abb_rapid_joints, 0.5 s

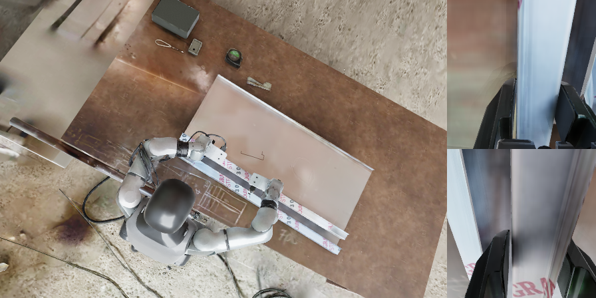R joints -98 -71 112 23 24 8 54, 320 -298 75, 12 -11 -99, 99 -1 12, 30. L joints -99 24 -85 21 -31 58 -50, 328 5 63, 11 -13 -99, -99 2 -11, 29. Camera 3 -3 1363, 28 -4 -96, 48 -86 17
T_ROB_R: MoveAbsJ [-98.0,-70.9,111.6,22.9,24.1,7.5,54.0], vmax, fine, tool0;
T_ROB_R: g_MoveTo 29.7;
T_ROB_L: MoveAbsJ [-98.6,24.1,-85.0,20.8,-31.0,57.7,-49.6], vmax, fine, tool0;
T_ROB_L: g_MoveTo 29.2;

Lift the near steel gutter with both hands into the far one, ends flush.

T_ROB_R: MoveAbsJ [-94.0,-70.1,111.6,29.5,24.3,2.0,52.9], vmax, fine, tool0;
T_ROB_R: g_MoveTo 0.0;
T_ROB_L: MoveAbsJ [-98.5,19.4,-85.0,25.2,-30.7,56.8,-49.6], vmax, fine, tool0;
T_ROB_L: g_MoveTo 0.0;
